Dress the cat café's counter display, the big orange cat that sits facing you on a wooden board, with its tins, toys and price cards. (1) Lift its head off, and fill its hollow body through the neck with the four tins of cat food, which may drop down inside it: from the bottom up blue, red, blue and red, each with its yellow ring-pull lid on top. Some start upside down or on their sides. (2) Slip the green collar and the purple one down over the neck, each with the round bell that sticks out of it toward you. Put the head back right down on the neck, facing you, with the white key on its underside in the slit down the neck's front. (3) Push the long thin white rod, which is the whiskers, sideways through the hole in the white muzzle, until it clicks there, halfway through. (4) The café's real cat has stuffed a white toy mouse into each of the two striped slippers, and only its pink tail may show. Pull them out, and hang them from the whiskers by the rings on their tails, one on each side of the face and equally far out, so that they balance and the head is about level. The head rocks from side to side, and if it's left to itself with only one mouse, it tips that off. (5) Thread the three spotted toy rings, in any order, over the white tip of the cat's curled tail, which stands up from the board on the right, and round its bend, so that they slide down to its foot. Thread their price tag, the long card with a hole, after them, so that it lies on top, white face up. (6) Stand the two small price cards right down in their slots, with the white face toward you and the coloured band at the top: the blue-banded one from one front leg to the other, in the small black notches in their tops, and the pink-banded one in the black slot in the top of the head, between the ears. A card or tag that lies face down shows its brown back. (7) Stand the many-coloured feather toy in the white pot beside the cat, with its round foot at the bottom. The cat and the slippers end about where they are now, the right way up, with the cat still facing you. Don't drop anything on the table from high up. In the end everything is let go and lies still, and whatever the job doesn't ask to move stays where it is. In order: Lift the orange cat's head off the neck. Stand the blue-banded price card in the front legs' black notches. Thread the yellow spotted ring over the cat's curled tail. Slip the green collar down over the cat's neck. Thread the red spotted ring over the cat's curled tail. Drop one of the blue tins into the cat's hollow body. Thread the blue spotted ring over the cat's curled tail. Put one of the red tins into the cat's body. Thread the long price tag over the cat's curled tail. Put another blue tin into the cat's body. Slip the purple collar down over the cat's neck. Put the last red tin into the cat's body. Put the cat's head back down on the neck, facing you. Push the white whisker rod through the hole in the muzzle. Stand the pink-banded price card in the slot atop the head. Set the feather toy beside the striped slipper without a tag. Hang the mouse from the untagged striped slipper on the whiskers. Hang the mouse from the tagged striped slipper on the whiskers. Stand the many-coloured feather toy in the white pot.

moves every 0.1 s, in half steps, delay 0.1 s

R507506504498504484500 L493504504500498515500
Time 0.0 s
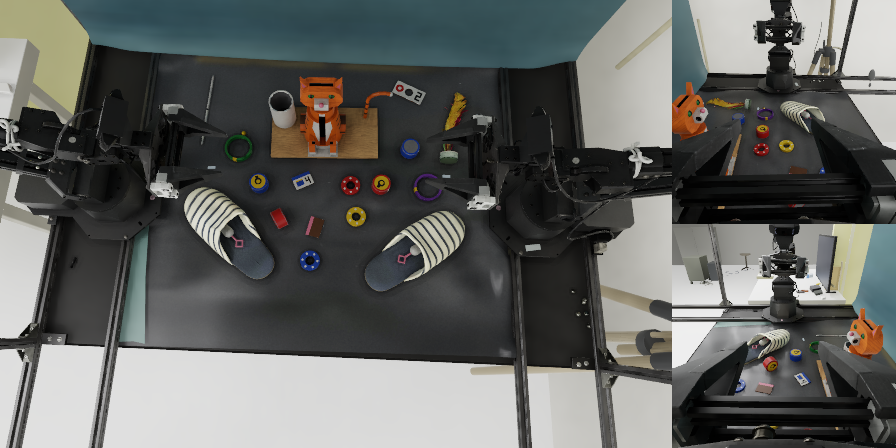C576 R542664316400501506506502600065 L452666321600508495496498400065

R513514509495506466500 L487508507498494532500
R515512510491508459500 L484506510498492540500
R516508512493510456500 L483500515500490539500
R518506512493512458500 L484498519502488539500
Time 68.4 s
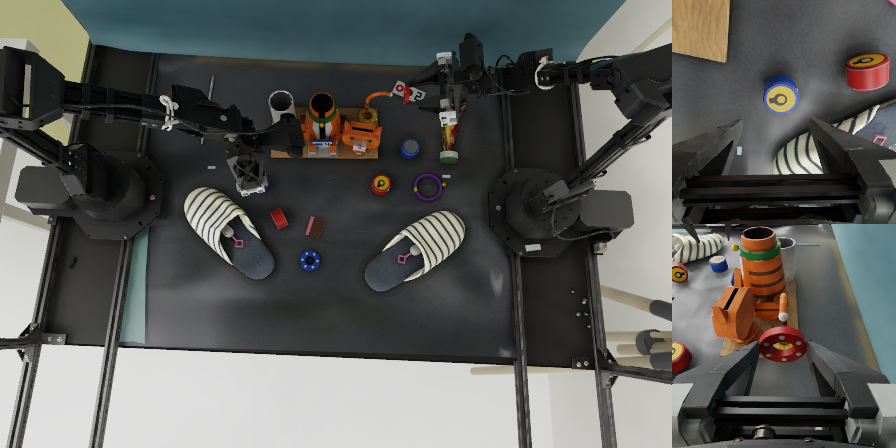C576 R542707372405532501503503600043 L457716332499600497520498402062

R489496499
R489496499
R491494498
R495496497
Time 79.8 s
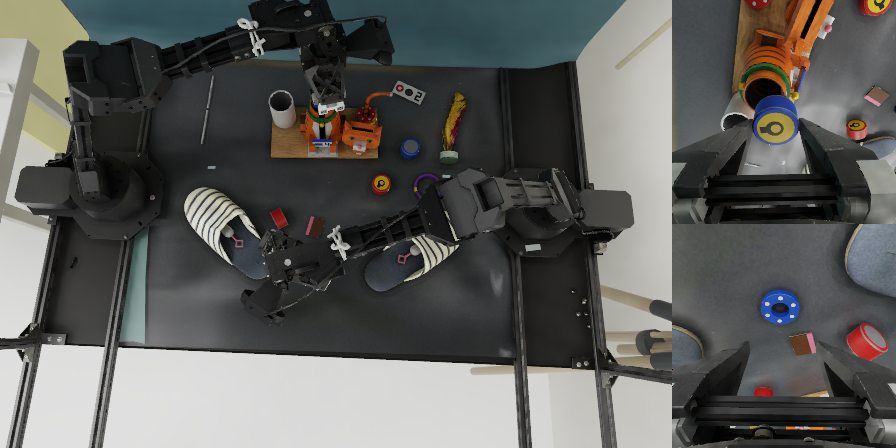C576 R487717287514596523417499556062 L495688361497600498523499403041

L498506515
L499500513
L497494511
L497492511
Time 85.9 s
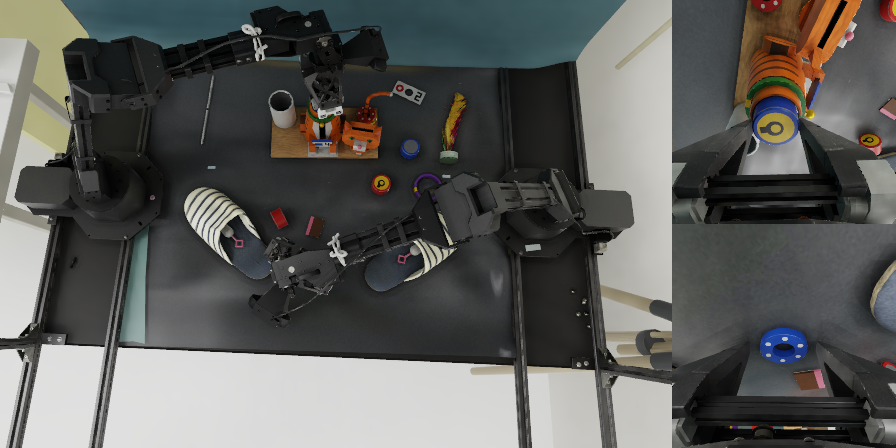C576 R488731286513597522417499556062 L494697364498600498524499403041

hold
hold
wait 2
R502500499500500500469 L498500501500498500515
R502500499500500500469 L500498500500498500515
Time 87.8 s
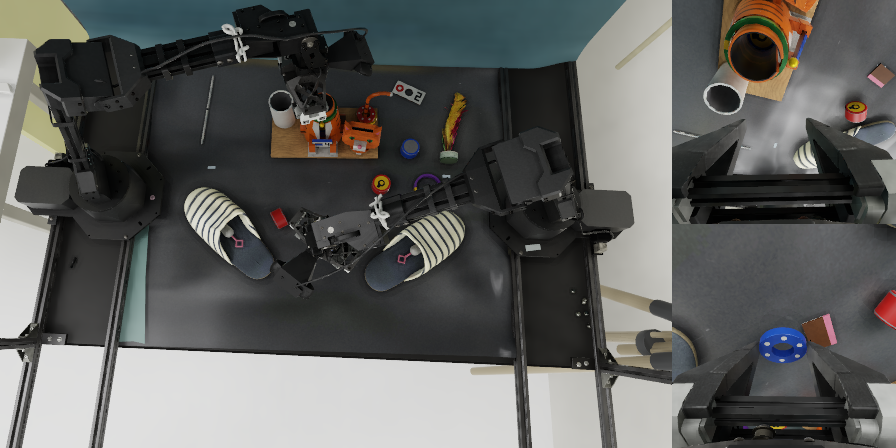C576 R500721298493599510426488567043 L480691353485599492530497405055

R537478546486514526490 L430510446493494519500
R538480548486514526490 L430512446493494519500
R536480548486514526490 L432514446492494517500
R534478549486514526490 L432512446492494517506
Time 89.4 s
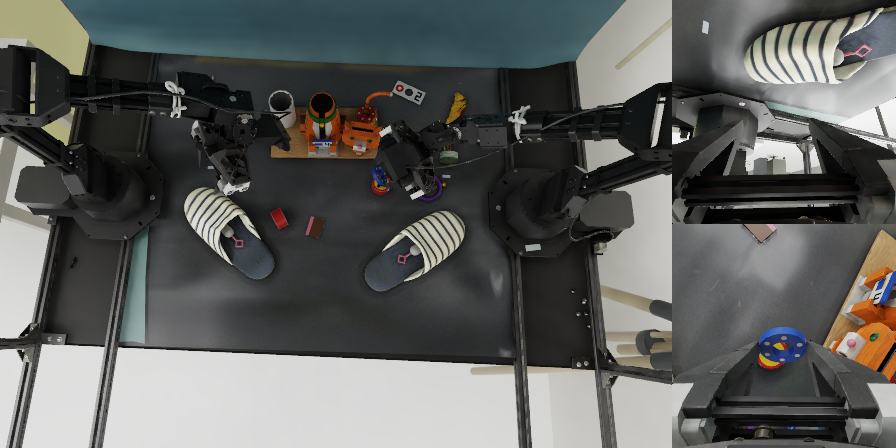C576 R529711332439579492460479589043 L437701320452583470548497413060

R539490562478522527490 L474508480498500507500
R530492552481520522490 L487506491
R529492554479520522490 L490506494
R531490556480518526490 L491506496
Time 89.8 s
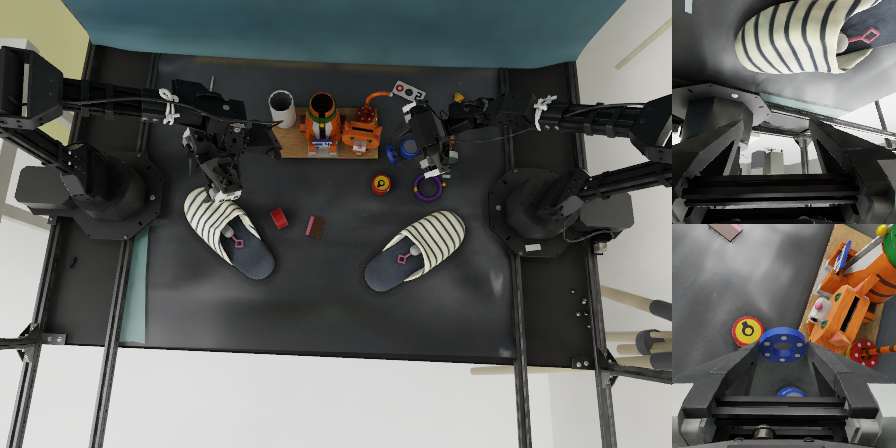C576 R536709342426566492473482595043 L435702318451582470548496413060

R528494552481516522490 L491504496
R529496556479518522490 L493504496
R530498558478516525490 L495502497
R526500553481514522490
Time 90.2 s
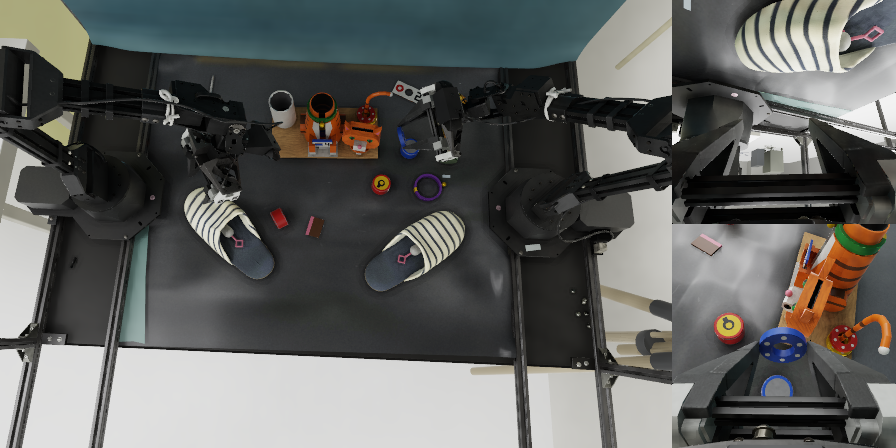C576 R541707351417555493483486598043 L434702318450581470548497413060

R524500558481514522490
R520500561478514527490
R517498557481514524490
R510496561483514523490
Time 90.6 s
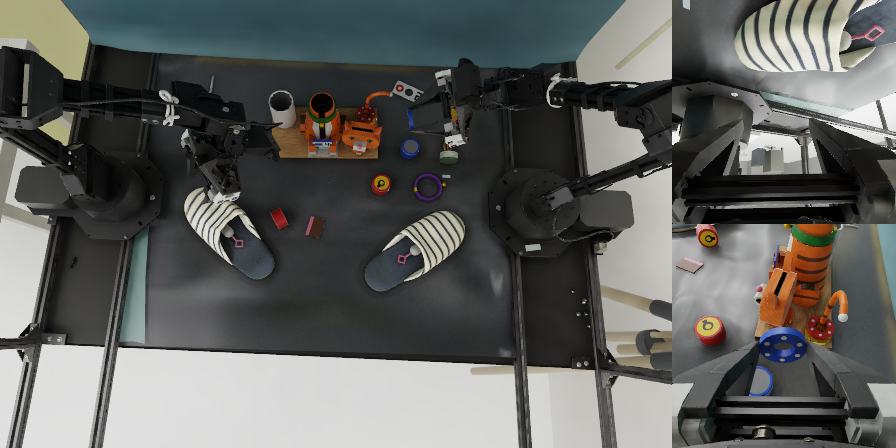C576 R546706362409541497495495600043 L434702318450581470548497413060

R502496555485510521490
R497498552487510520490
R500498548490508517490
R499500533493506512490
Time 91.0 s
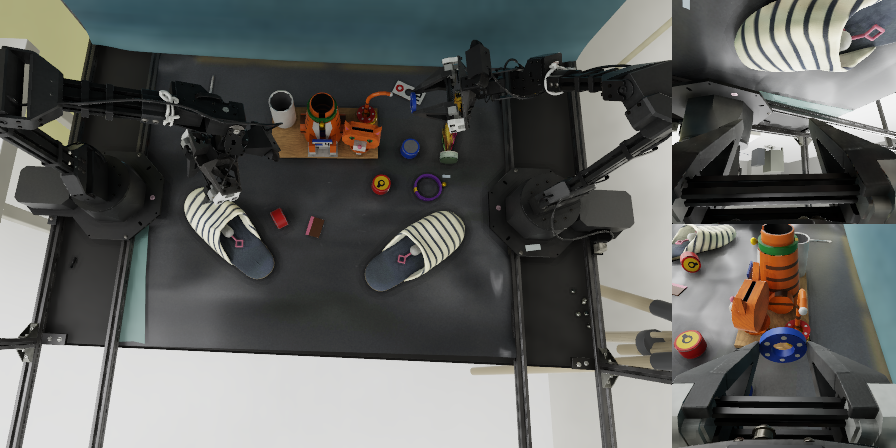C576 R546706369405533499500501600043 L434702318450581470548497413060

R491502521496504507490
R483504513
R477506506
R476506504
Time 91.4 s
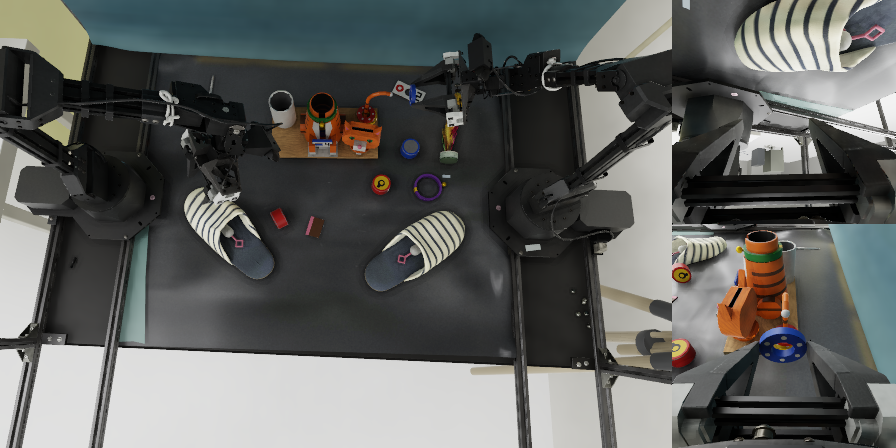C576 R544706372405530502503502600043 L434702318450581470548497413060

R476508502
R478508502
R480508503
R486506502
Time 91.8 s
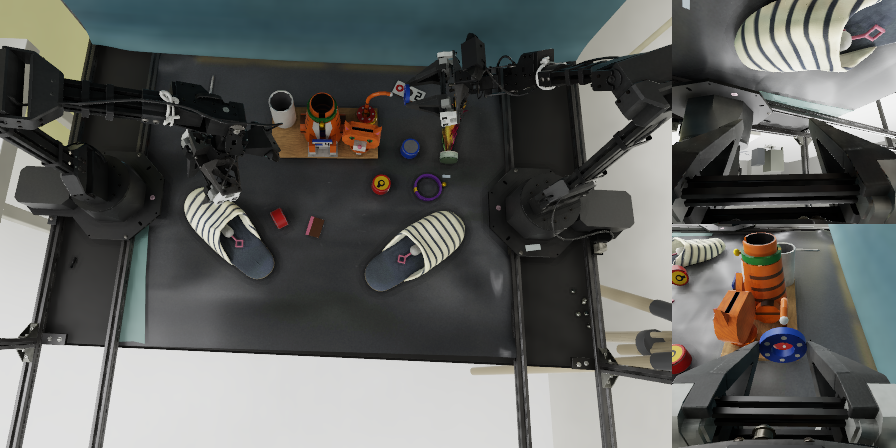C576 R542706372405530502502502600043 L434702318450581470548497413060

R490506501
R492506500
R492504502
R494504500
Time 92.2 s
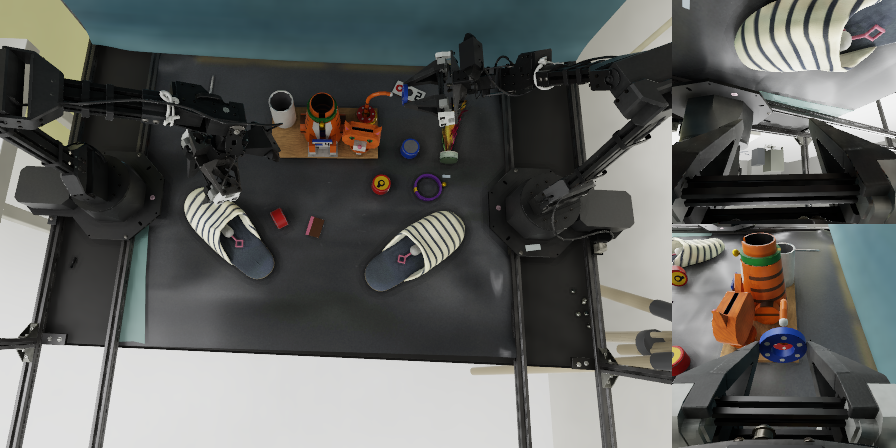C576 R541706372405530502503502600043 L434702318450581470548497413060

R494504500
R496504499
R496502499
hold
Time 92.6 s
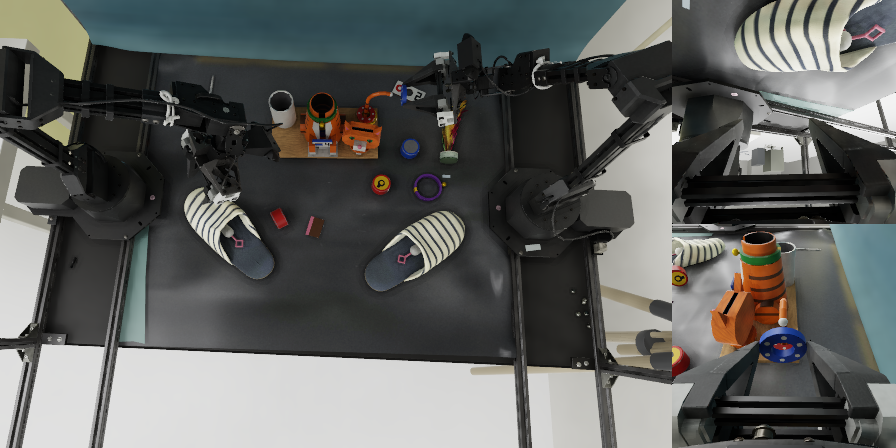C576 R541707372405530501502503600043 L434702318450581470548497413060

hold
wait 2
R486494502499500496490
R473486499501500496490
R462492498500500494490
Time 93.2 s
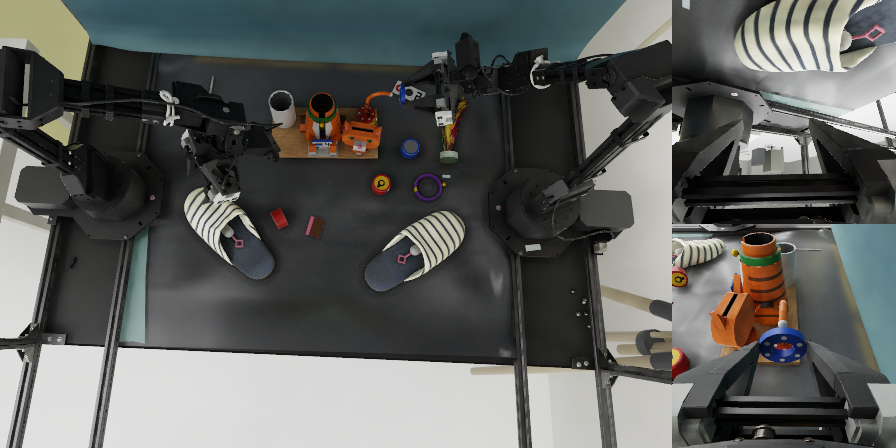C576 R538706372405532500501503600043 L434702318450581470548497413060

R460496498
R463490502500502485490
R464482503502502477490
R468482504506500467490
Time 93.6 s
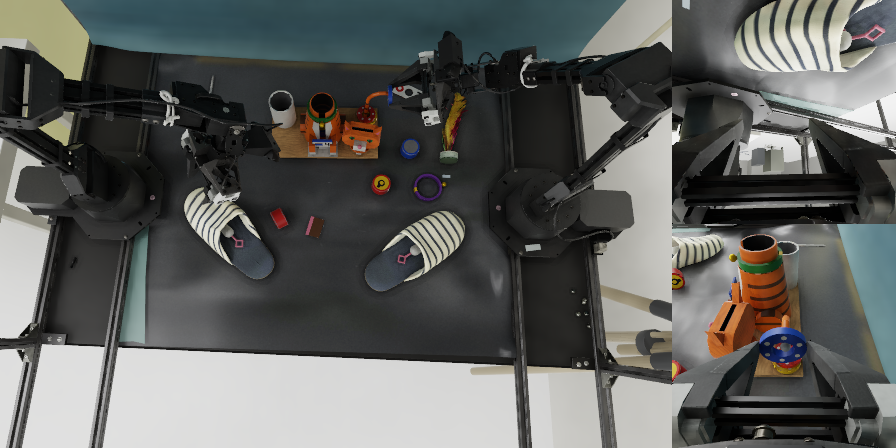C576 R532706372408539500502504600043 L434702318450581470548497413060

R474486503506500461490
R478494504505500457490
R479492508509500456490
R481500507509498456490
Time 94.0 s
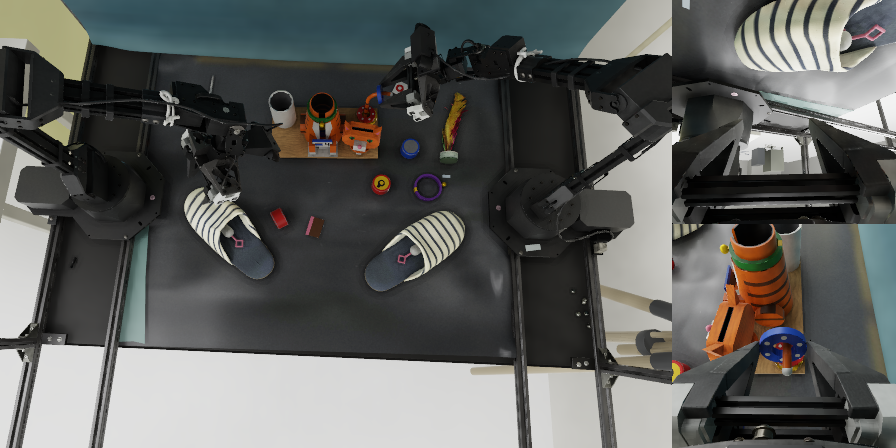C576 R527705371421561499503505600043 L434702318450581470548497413060

R486506508508498459490
R490502509507498471490
R491504513507498471490
R491504513506500469490
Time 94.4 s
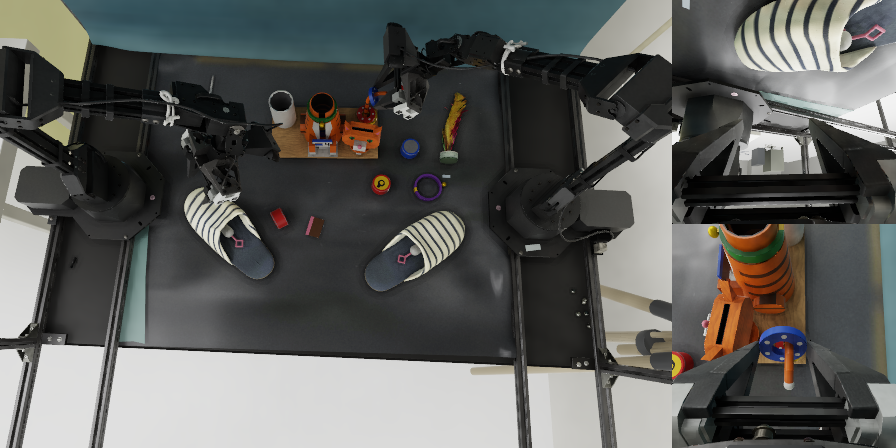C576 R525706371438579499504504600043 L434702318450581470548497413060

R490504509507498473490
R487502507507498473490
R490506509506498469490
R490502511505498474490
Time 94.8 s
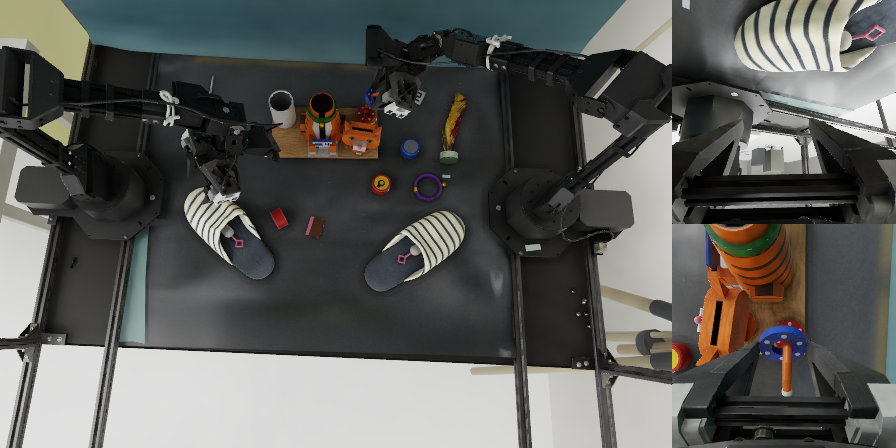C576 R523708371454589499503503600043 L434702318450581470548497413060

R492498510507498486490
R497494511505500495490
R497490511
R494490510505502503490
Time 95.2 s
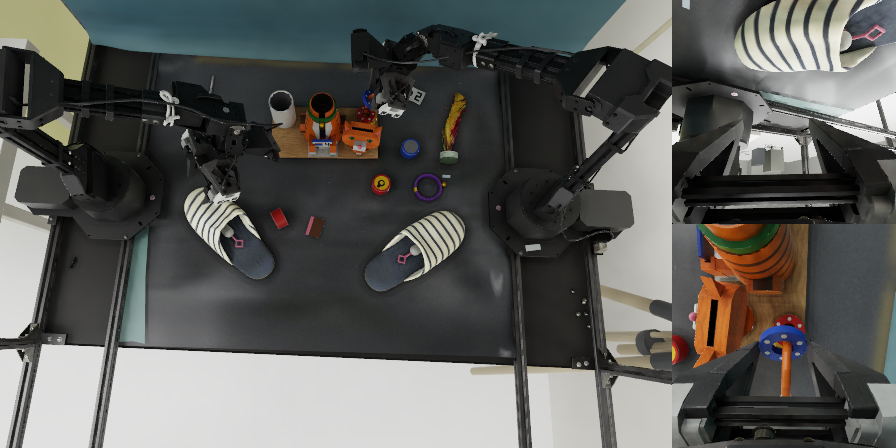C576 R523708371459591498502503600043 L434702318450581470548497413060

R494490510505502503490
R494490510505502503490
R496492507
R495492505
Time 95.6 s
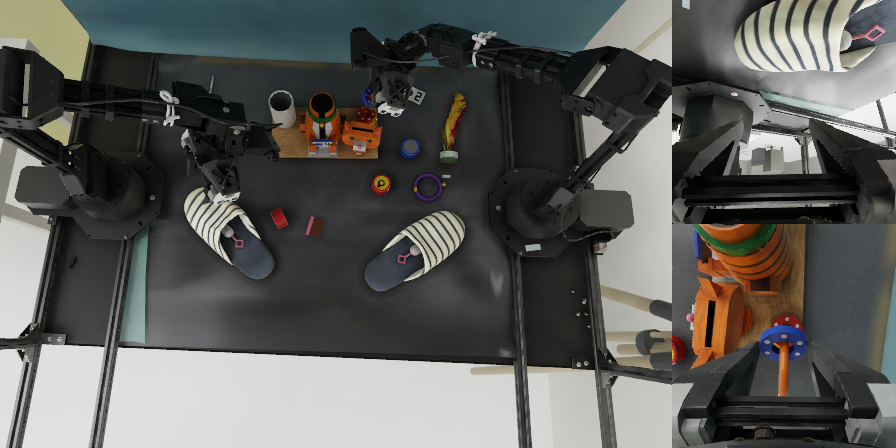C576 R522708372459591500502501600043 L434702318450581470548497413060

R499494502
hold
R498496501
hold
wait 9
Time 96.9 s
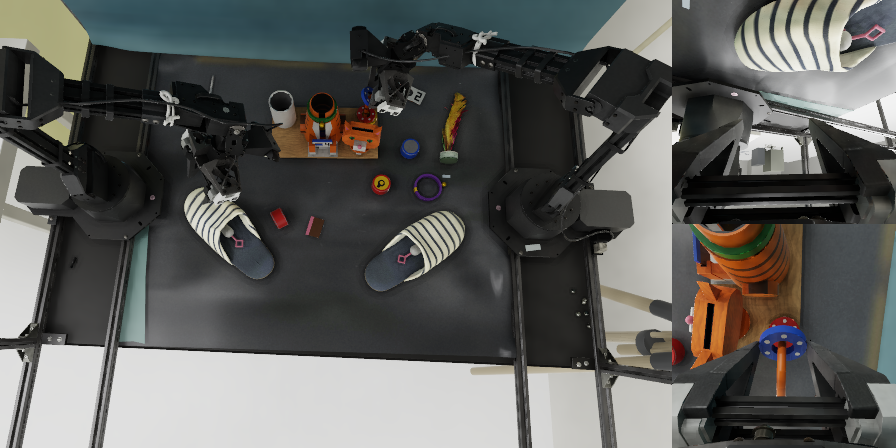C576 R522707373459591501503500600043 L434702318450581470548497413060

R500498500500502500516 L525492502
R501500502500502500516 L549486504
R511478501501500502511 L572488506
R520458505 L582494505
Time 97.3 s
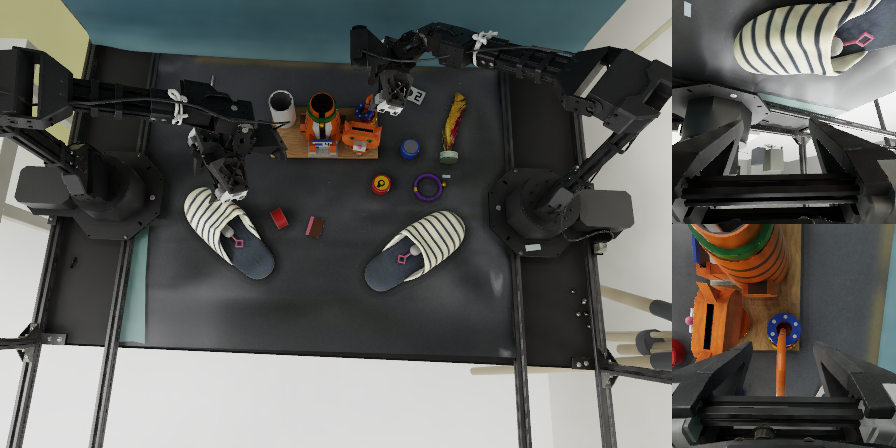C576 R522706372458591501503500600057 L441701319450581470548497413060

R525448508502502501500 L580498504
R528438511 L578502504
R530430511 L580504504
R527426509 L580506504
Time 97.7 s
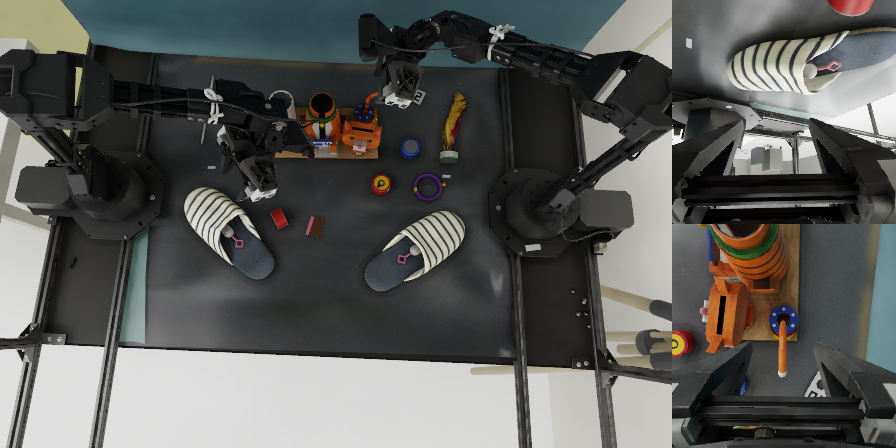C576 R526694372457590502503499600057 L456702320449581469548497413060

R530432513497506497500 L581508501
R531434515496508493500 L581510501
R529442517496508491500 L577512500
R531466525496512485500 L576518496
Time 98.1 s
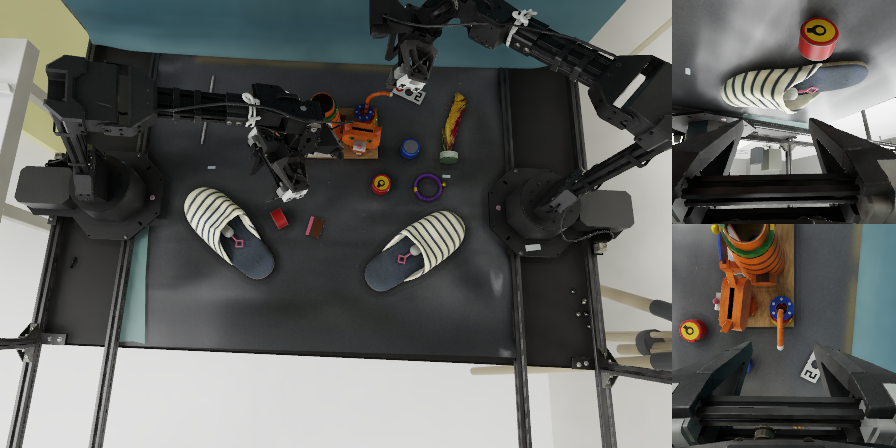C576 R530683374460592502505500600057 L468705320449580469548498413060

R532486529495516481500 L577524492
R531502531492516479500 L572524491
R532538535491520475500 L539536477
R533564539490524472500 L510548468
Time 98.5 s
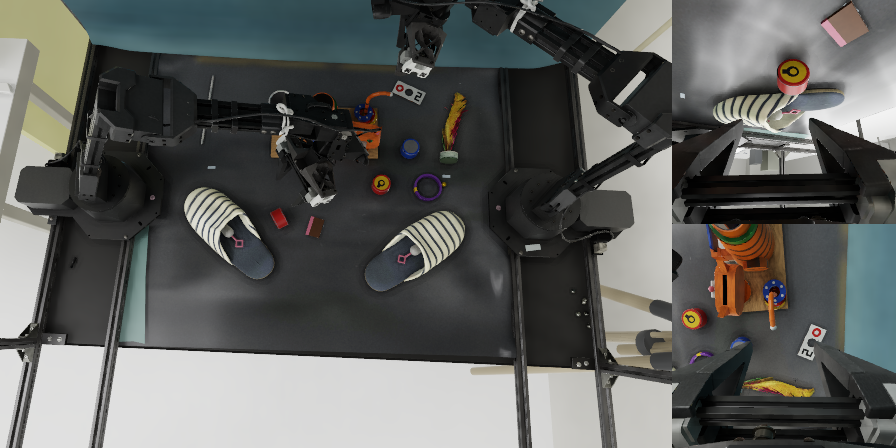C576 R534681377470595503515502599057 L478711319448580469548498413060

R527562532494518477500 L498538469
R524568527494518477500 L497518480
R523580525491522475500 L498504492
R520574520492518477500
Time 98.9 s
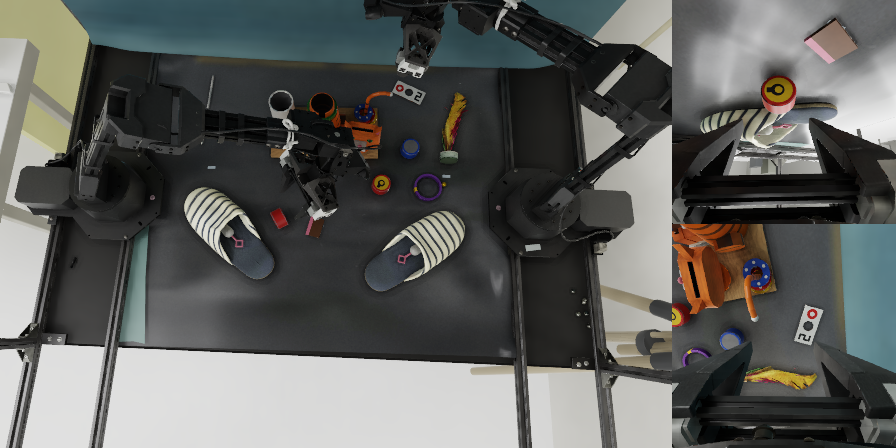C576 R537692382485599502529502596057 L478717314449581470548497412060

R521578517491518475500 L498494501
R521586515493520473500 L498494501
R518576512494518477500 L501494502
R517570508492516479500 L500494500
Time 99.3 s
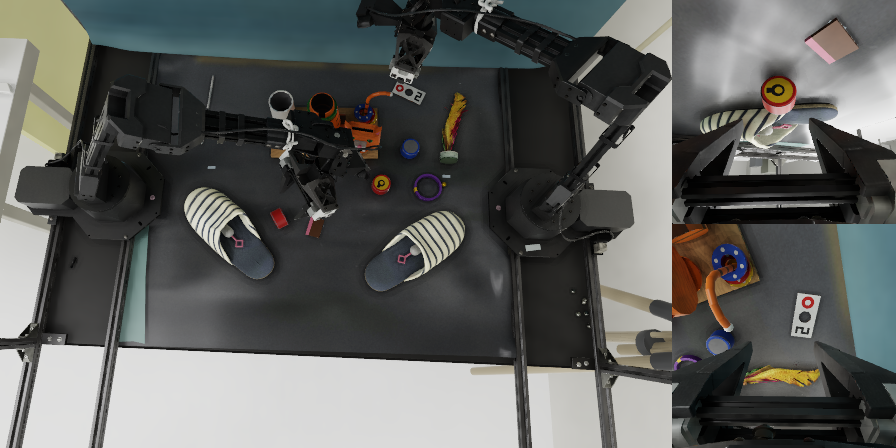C576 R539702385496600501539501592057 L478717314449581470548497412060

R514566507492514479500 L500494500
R514564505493512481500 L501494502
R511554503495510483500 L502494501
R507534502497506488500 L502494499
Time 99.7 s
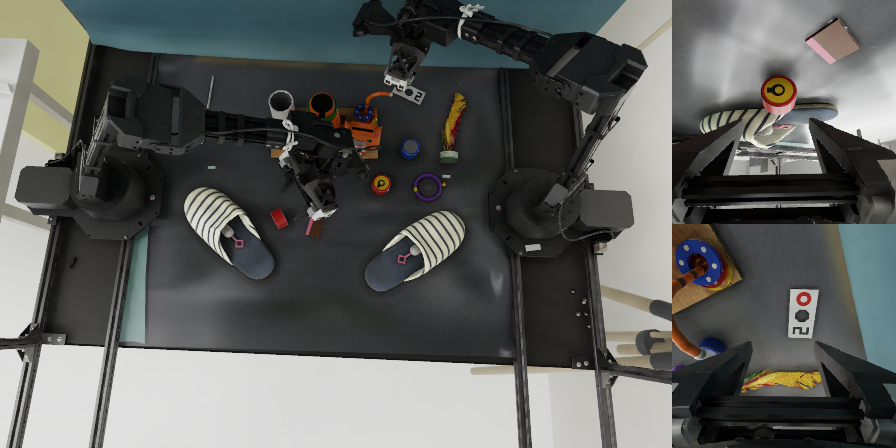C576 R541711386506600497547500588057 L478717314449581470548498412060

R507528504498502492500 L502494499
R512528505 L500496500
R514528507
R516528506
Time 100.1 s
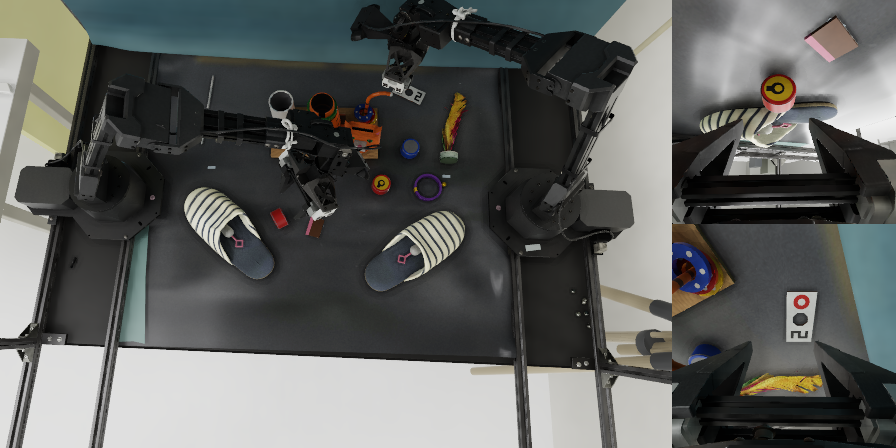C576 R541714387507600498548499588057 L478716314450581470548497412060

R519530503
R522530506
R526530505
R524526504
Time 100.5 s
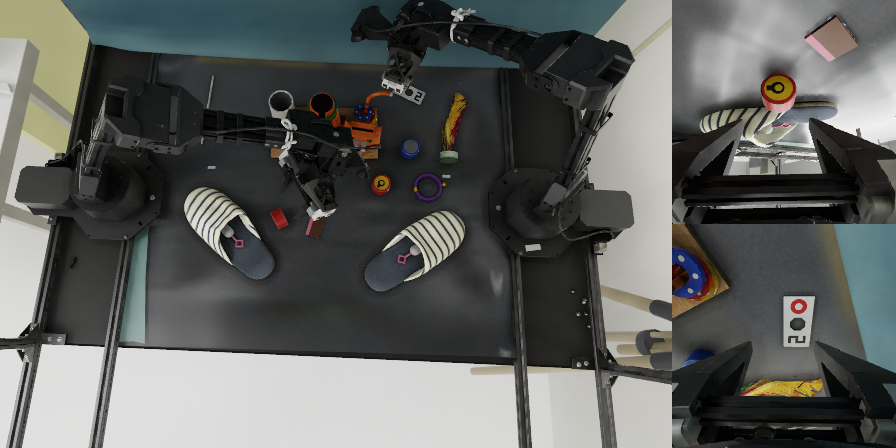C576 R541716388507600498548498588057 L478716314450581470548497412060

R521522501497500495500
R516520498495500495500
R516518498495500495500
R516518498497500495500
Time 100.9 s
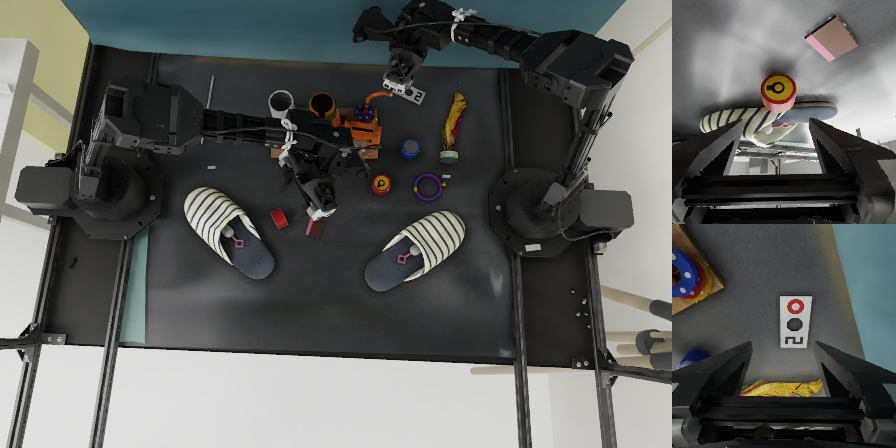C576 R542717388507600498547498588057 L478716314450581470548497412060

R516516498
R512512499
R508508500
R504504499
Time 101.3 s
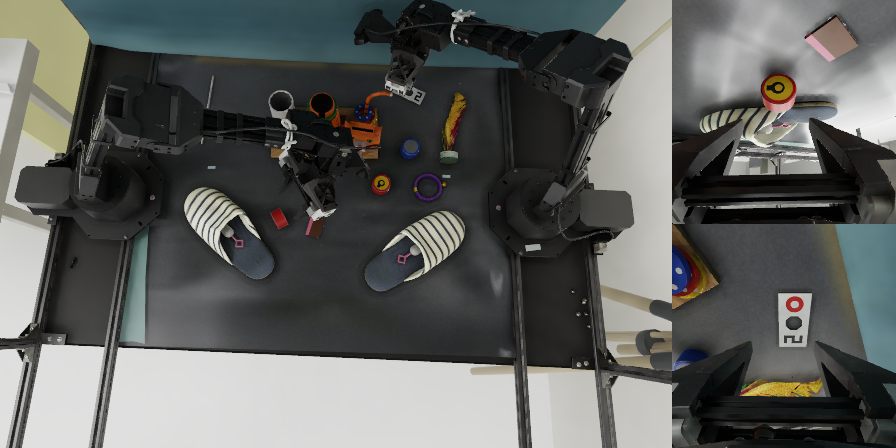C576 R544719388509600497548499588057 L478716314450581470548497412060

hold
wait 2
L495522495
L487540489
L486548485
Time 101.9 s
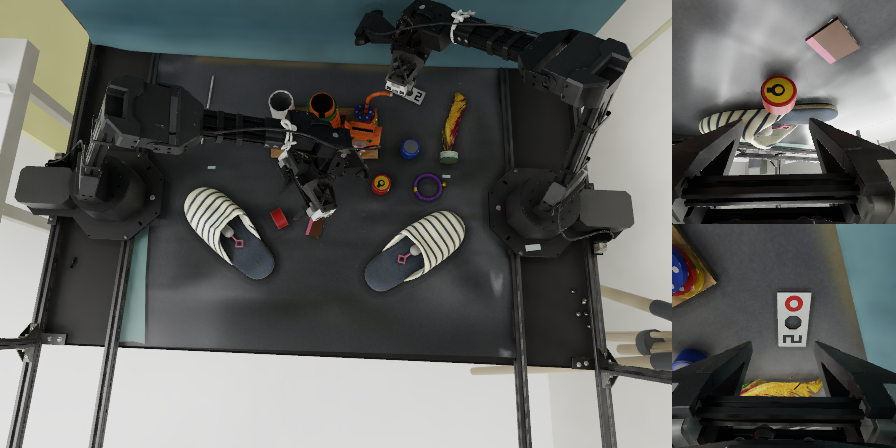C576 R544719388509600497548499588057 L477719314450581469549497413060

L485542483499500502500
L486536485
L486532485
L486530485
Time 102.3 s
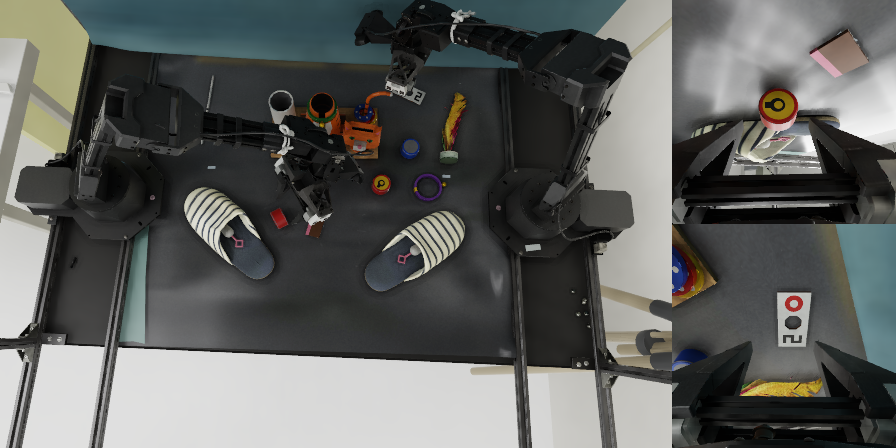C576 R544719388509600497547499588057 L475723313451581468550497414060

L486528487
L487528489
L487526489
L487526489
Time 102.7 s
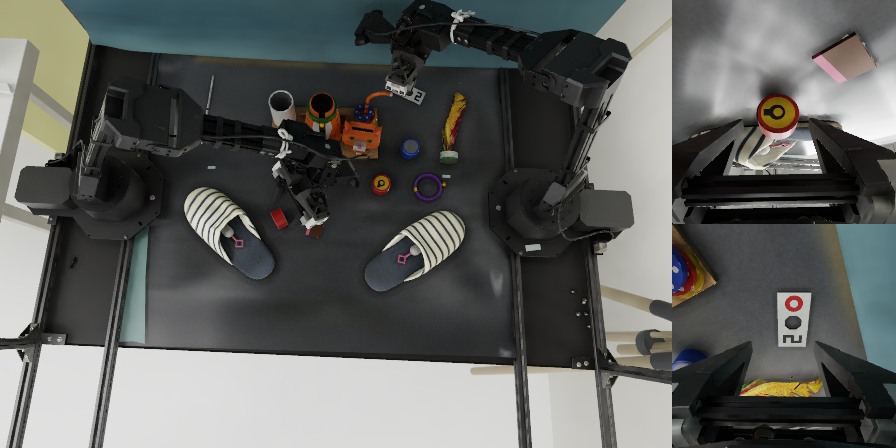C576 R544719388509600497547499588057 L474726312451581468550497414060

L489522490
L491518490
L494514491
L494512493
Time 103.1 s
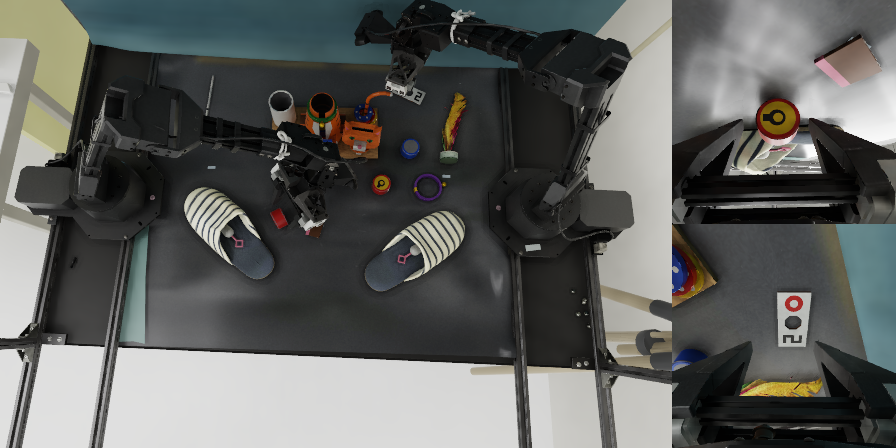C576 R544719388509600497547499588057 L473727311451581468550497414060

L494512493
L494512493
L494512493
L495510495
L497506497
hold
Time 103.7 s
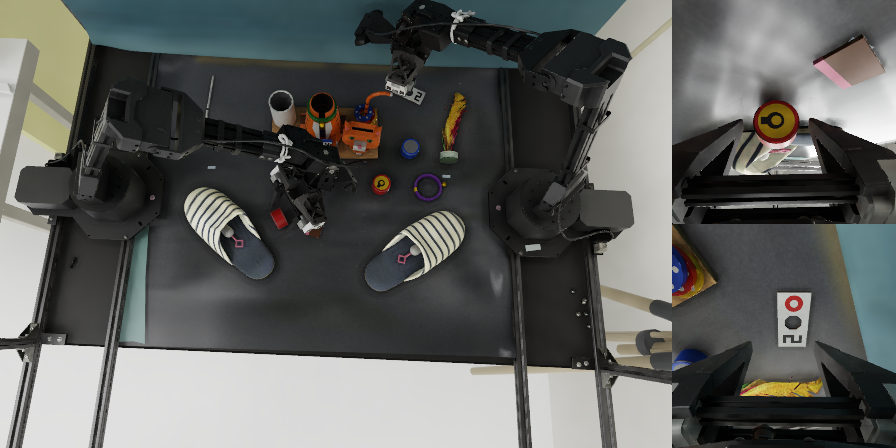C576 R544719388509600497547499588057 L472729311450581469549497413060

hold
hold
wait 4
L500502500500500500468
L500500500502500499468
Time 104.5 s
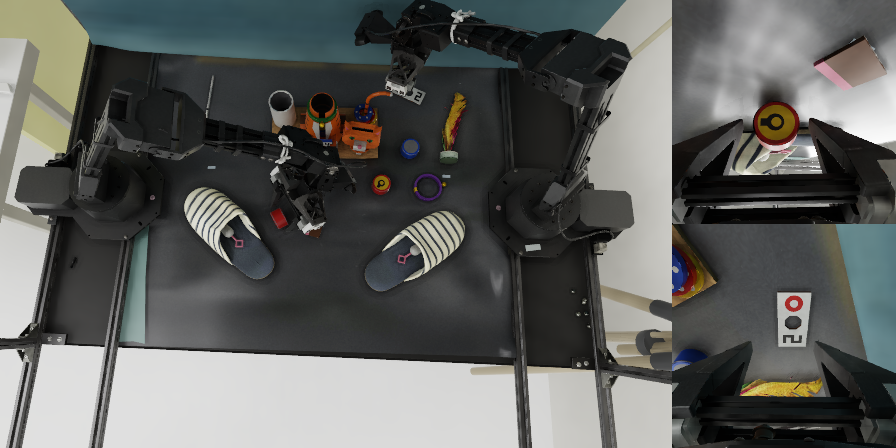C576 R544719388509600497547499588057 L472729311449580469549497413048

L500500500500500500481
L500500500500500500488
L500500500500500500488
L500500500500500500488
L507464504502500493490
L514428507505500488490
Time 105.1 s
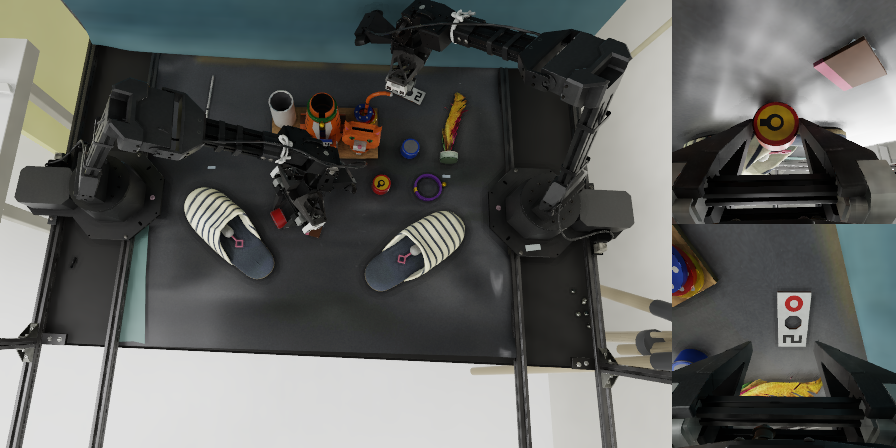C576 R544719388509600497547499588057 L472727311450581469549497413041

L517416524515496477490
L519422539523492469490
L519438549526492464490
L522446550528494464490
